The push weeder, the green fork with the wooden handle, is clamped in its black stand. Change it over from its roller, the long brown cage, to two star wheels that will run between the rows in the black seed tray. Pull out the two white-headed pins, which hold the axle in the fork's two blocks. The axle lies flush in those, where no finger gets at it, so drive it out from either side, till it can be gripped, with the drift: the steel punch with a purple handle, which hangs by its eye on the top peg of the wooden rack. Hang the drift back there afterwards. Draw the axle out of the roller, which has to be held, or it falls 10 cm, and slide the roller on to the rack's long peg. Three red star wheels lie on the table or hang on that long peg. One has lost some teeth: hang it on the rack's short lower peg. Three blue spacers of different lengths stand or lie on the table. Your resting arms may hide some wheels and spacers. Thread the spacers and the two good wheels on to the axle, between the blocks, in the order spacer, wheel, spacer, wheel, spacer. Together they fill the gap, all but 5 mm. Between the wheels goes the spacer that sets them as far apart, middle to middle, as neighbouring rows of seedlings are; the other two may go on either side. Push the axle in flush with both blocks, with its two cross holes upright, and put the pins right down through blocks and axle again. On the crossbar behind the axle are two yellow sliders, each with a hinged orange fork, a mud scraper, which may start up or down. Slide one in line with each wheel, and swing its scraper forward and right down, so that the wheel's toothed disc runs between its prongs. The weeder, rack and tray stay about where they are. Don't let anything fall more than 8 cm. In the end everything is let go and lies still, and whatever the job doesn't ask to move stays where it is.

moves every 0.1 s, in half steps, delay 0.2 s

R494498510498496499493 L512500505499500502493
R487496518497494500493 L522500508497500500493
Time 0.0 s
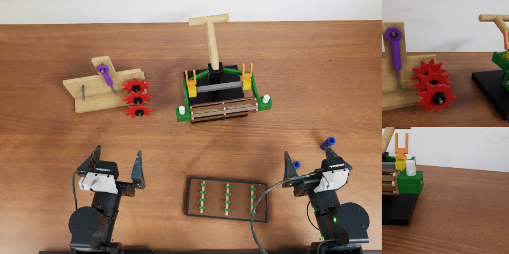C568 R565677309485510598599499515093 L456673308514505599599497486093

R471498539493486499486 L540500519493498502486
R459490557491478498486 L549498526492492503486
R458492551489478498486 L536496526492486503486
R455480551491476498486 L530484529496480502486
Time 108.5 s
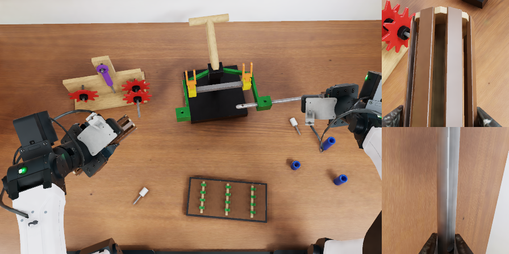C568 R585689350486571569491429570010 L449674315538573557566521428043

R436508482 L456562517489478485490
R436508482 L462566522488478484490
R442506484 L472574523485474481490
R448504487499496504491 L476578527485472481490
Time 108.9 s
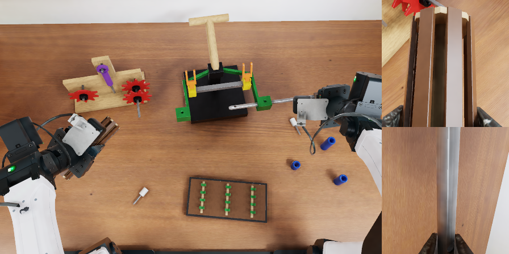C568 R580689350486571569491430570010 L439682317534574558576516436043

R450502488500496503491 L481586528483470483490
R454502489500496506491 L488566516483476486490
R457500489500494506491 L493570508482480487490
R458500490500494506491 L496570510487486491490
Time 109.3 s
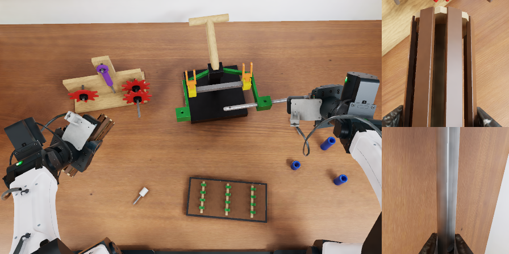C568 R577689350487571569490430571010 L434693322530574560584510447043

R460498491503494505491 L498578509487488491490
R460496491503494505491 L503572503487490491490
R460498491503494505491 L504548498488492492490
R461496493503494505491 L505540497491496492490
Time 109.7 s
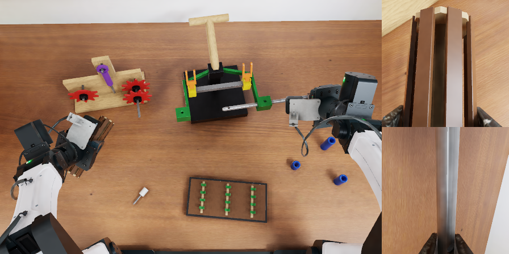C568 R576689349488571569490430571010 L432702325527575560588506453043

R463498491503494505491 L504538498494498495490
R463496491503494505491 L505542497494500495490
R464496493503494505491 L507540495493500496490
R464496493503494505491 L507528495493500496490
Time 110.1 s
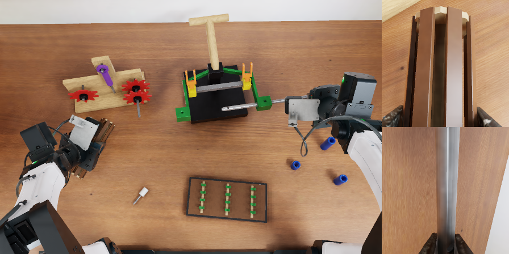C568 R576689349487571569490430571010 L432708325527576560590504456043

R464496493503494505491 L507526495494500495490
R464496493503494505491 L505528497495502496490
R464496493503494505491 L508532497494502495490
R468498494500494506491 L507530495494502495490
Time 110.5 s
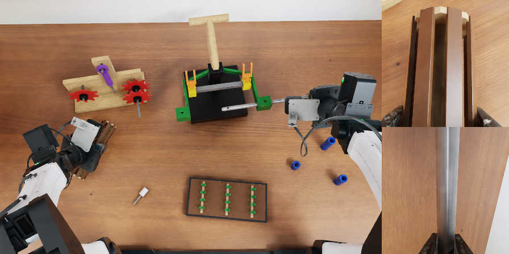C568 R575689349488571569490430570010 L432711325526576560590504456043

R478498494500494506491 L507526495495502496490
R483498496502494504491 L507520495
R483498496502494504491 L507518495495502496490
R484496497502494504491 L508516497
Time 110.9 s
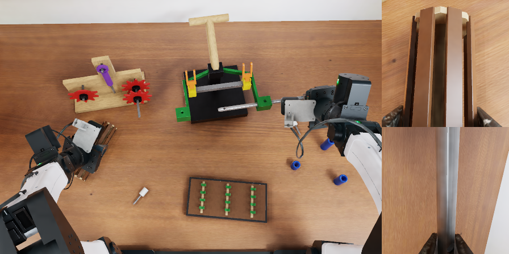C568 R573689349487571569491429570010 L432713325526576559590503456043

R484498497500494503491 L508514497
R484496497500494503491 L507514495
R484496497500494503491 L508514497
R486496495500494503491 L507514498
R487496497500494503491 L508514497
R487496497500494503491 L507514495
R487496497500494503491 L508514497
R487496497500494503491 L508514497
R487498497500494503491 L507514495
R487498497500494503491 L508514497
R487498497500494503491 L507514498
R487496497500494503491 L507514498
R487496497500496503491 L507514498
R489496498500496503491 L507514498
R489498498500496503491 L507514498
R490498496502496504491 L507510498
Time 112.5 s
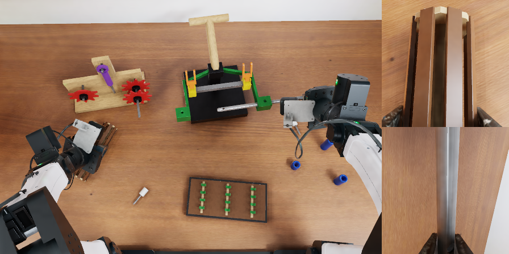C568 R573689349487571570491429570010 L432713325527576559590503456043

R490498496502496504491 L506506500
R491498498500496503491 L506506500
R491496498500494503491 L506506500
R491496498500494503491 L506506500
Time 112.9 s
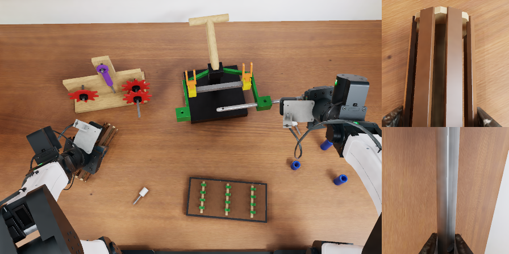C568 R573689349487571570491429570010 L432714325527576559590502456043

R491496498500494503491 L506506500
R491496498500494503491 L506504500
R491496498500494503491 L503502500
R491496498500494503491
R491496498
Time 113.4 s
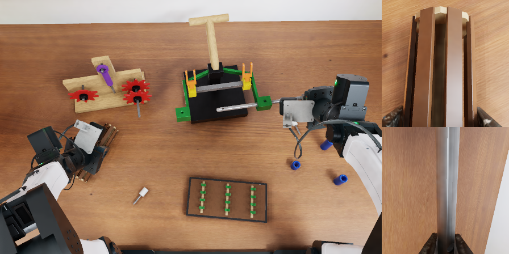C568 R572689349487571570491429570010 L432715324527577558590501456043

R493496499
R493496499
R494496500
R494496500
R494496500
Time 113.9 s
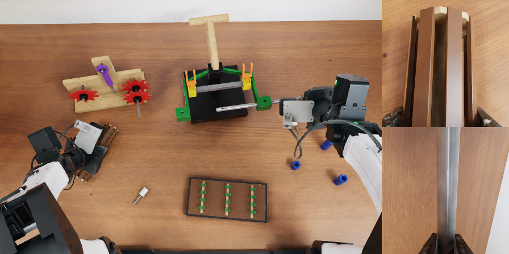C568 R572689349486571569491429570010 L432715324528577558590501456043

R496496502
R497496500
R497496500
R497496500
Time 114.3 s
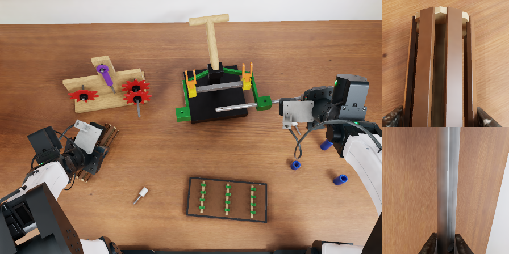C568 R572689349485571569491429570010 L432715324528577558590501456043

R499496502
hold
hold
R502496501
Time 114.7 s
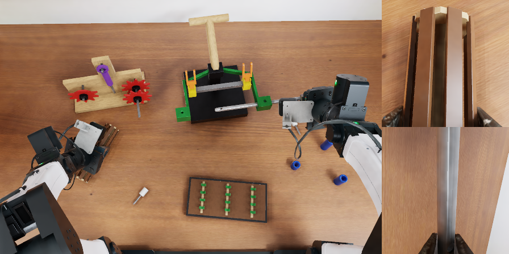C568 R571689348484571569491429570010 L432715324528577558590501456043

R502496501
R502496501
R503496503
R503496503
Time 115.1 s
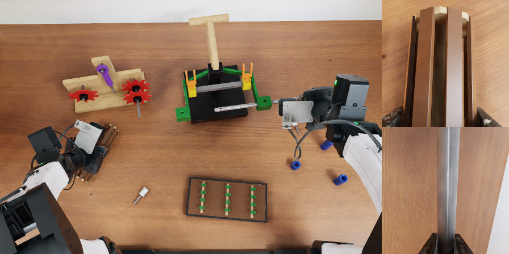C568 R571689348484571569491429570010 L433715324528577558590501456043

R504496501501500498532 L502500501500500500525
R504496501503502497533 L502500501500500500524
R519498506504506493522 L499498502502498501515
R543508508499516486500
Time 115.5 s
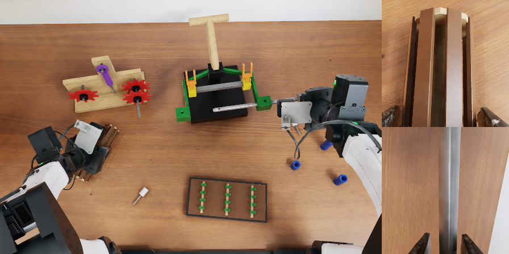C568 R566688347475569568490428569041 L433715324529576557589500455065

R553512509499520483500
R557514510499522480500
R563508507499524480500 L494492498
R567502502500526479500 L493484496
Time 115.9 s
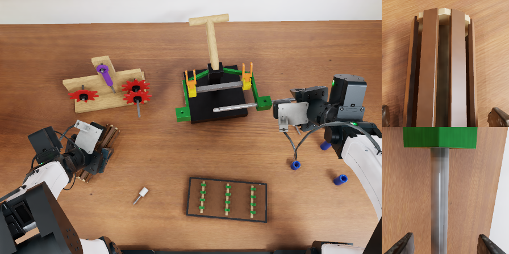C568 R564687347471568567490428568041 L433715324529576558589500455066

R570488489500526479510 L491466489
R574476476500526479510 L486444488
R573480468497530482505 L482416493509502508500
R576488465493534483500 L484400497513504509500
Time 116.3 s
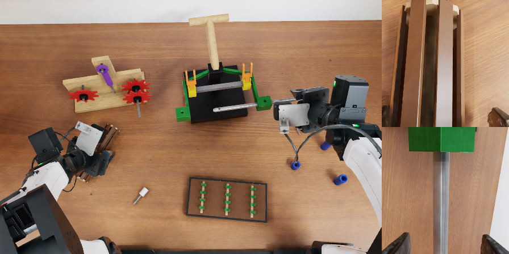C568 R563684344470568567490428569049 L434714321531578554589496455066

R575504475492534482500 L486418504513504509500
R572522472485542487500 L502422504516510509500
R571536464479550490500 L518422497512514508500
R573538465478552489500 L521426497513514509500
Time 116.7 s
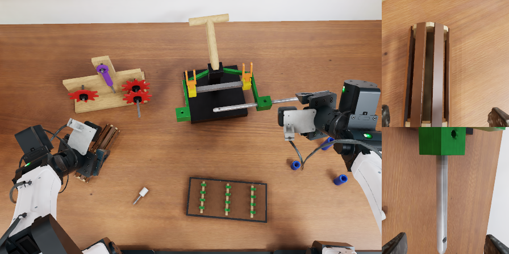C568 R564678337471569566492429570051 L434702319531578555589497454066

R570540465478556489500 L534426503519520509500
R570542463475558489500 L552434498518524507500
R565544461474556488500 L558440495516526506500
R568542464476556487500 L563442494518528507493
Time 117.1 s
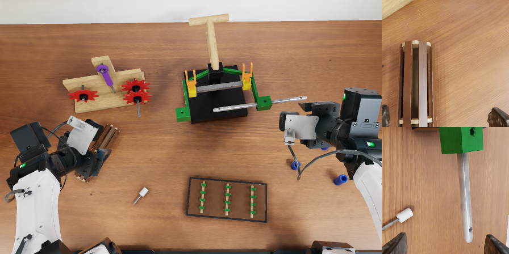C568 R564680331474574563503436577051 L439694317534576555585499448066

R568542464478556486500 L569446494519530506493
R567544460475556486500 L576448489519532506486
R568536474480548483500 L551460494514522505489
R569536475480550483500 L550462491514522505494
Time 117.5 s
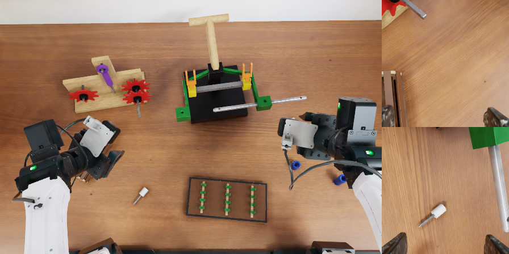C568 R564683323478580556517446583051 L450687315542573553576503435057

R567538468478552483500 L560460489514524505500
R566538464478552483500 L567456487514526505500
R566538470478552483500 L568454485516528503500
R565540474475554483500 L570452487516526503500
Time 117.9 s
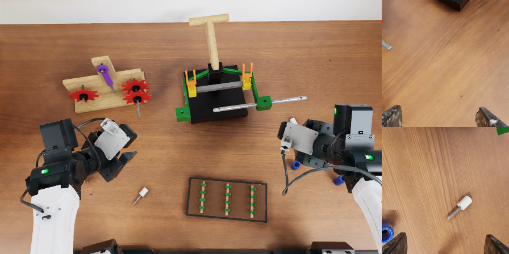C568 R564685318480584550529457585051 L461683313549571551566508425049

R564540479475552483500 L567454487516524503500
R564536487476552482500 L567452487514524502500
R563536494475552483500 L567452487513522503500
R562532499476550482500 L563454489513520503500
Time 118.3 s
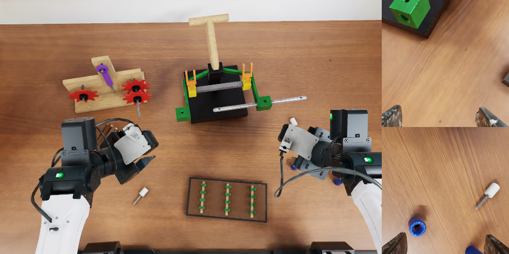C568 R564687312482589542543469585051 L474678310557568546551513415049

R563526504479552482500 L563458491514518505500
R561524506478552483500 L565460493517518504500
R562522509480548480500 L551466499514512505500
R560524507477548480500 L543478508512506505500
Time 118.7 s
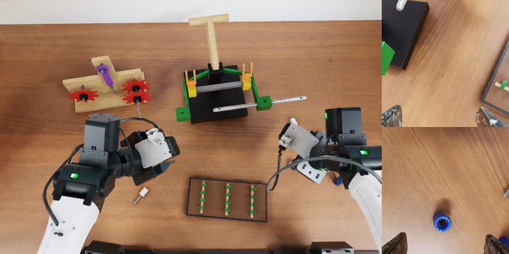C568 R564691309482593531557484581051 L487673307565566538536518408049

R559524506476550482500 L541488517510504504500
R559524509480544480500 L529496515507500504500
R559528509482542481500 L515500516505496504500
R557534507480542483500 L508500518505492504500
